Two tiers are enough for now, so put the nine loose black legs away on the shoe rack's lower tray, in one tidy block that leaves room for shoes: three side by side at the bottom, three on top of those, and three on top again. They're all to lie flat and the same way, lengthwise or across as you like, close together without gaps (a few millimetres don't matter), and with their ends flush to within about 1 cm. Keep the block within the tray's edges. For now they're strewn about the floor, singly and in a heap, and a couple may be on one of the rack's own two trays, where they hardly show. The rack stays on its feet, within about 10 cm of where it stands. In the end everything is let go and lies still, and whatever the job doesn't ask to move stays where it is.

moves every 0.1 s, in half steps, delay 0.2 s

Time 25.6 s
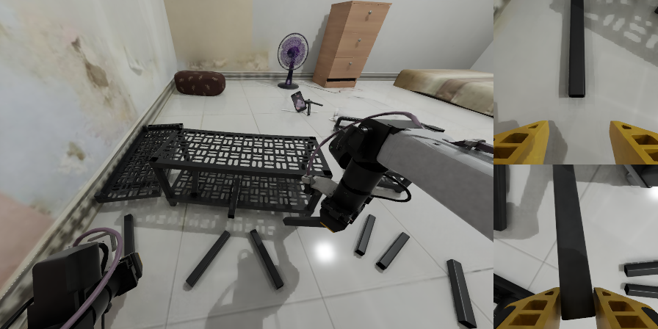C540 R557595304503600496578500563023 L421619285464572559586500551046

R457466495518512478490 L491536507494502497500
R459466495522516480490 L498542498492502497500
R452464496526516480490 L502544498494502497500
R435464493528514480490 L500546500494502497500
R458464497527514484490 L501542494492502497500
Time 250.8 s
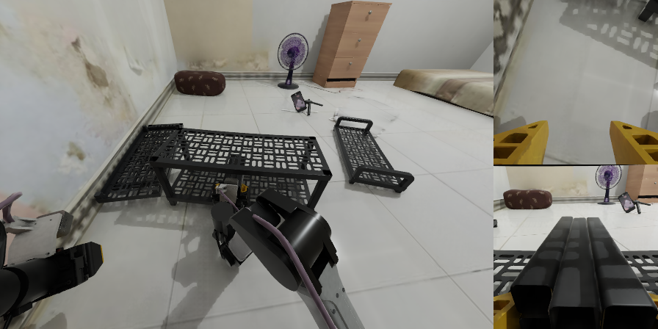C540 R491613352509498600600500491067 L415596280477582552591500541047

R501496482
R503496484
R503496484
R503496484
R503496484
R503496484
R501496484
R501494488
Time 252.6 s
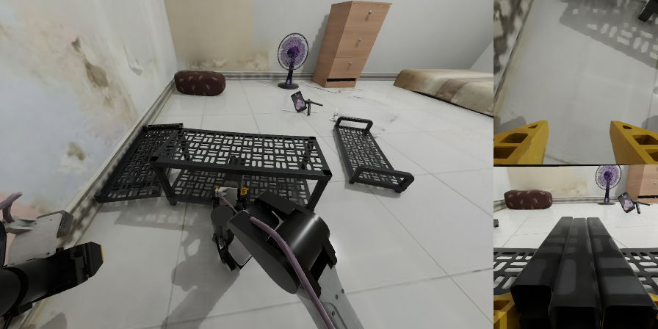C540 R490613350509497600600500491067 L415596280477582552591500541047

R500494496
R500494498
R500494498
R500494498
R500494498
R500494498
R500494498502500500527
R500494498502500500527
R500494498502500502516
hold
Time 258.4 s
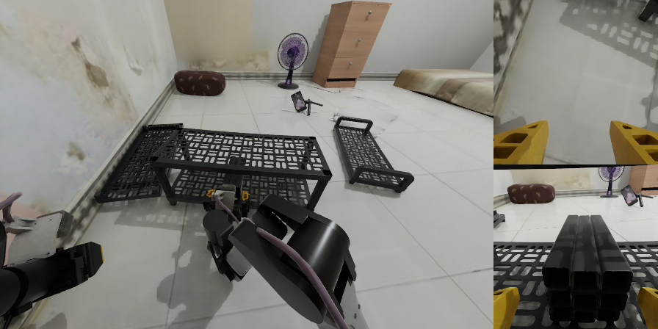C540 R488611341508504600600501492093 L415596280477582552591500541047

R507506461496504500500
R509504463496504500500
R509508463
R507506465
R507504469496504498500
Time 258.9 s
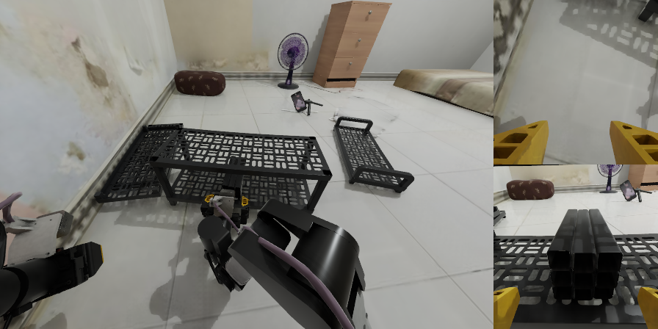C540 R488611336508506600600502492093 L415596280477582552591500541047

R507506469496502496500
R509504469
R510504473
R508504477
R508502481
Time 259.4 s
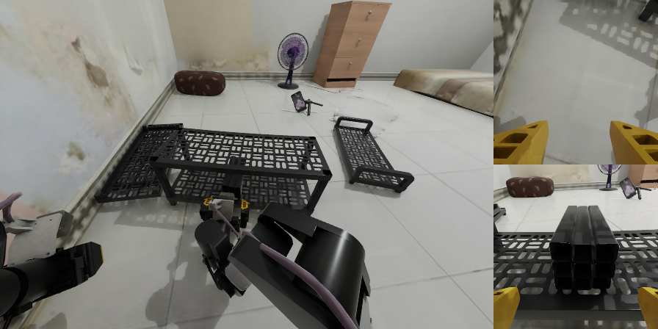C540 R488612334508508599600501492093 L415596280477582552591500541047

R508502481
R508502481
R508502481
R508502481
R508502481
R505500486
R503498492
R504498496
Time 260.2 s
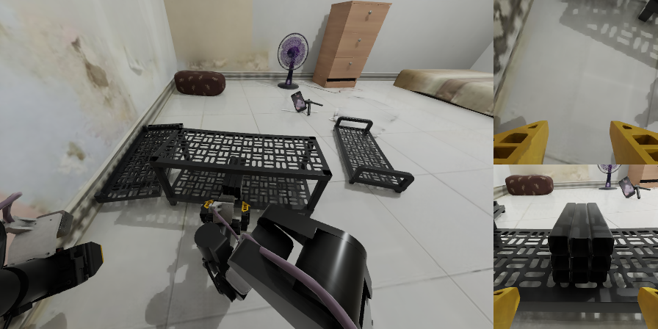C540 R488613332508508599600500492093 L415596280477582552591500541047

R504500498
hold
hold
hold
hold
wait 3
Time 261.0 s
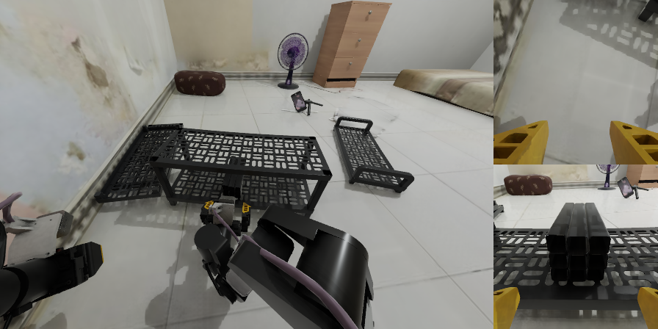C540 R489613331509508599600500491093 L415596280477582552591500541047

hold
hold
hold
hold
hold
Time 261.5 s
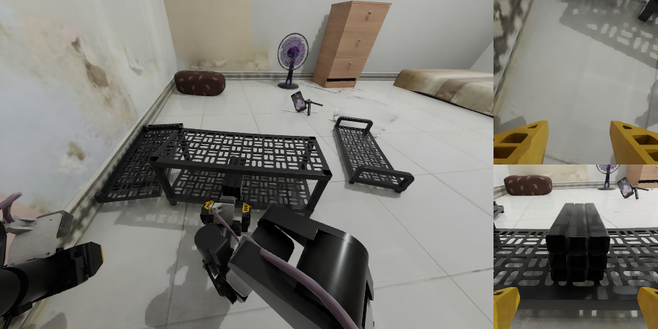C540 R489612331509508599600500491093 L415596280477582552591500541047

hold
hold
hold
hold
hold
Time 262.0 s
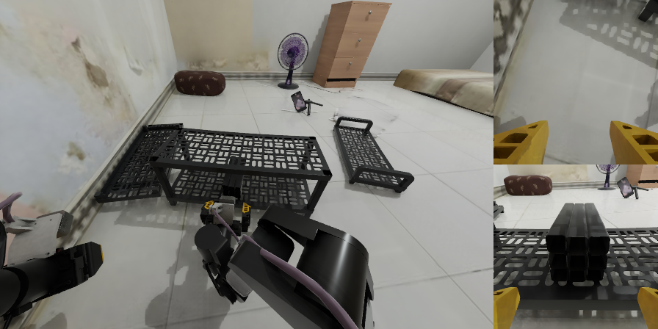C540 R489612331509508599600500491093 L415596280477582552591500541047

done
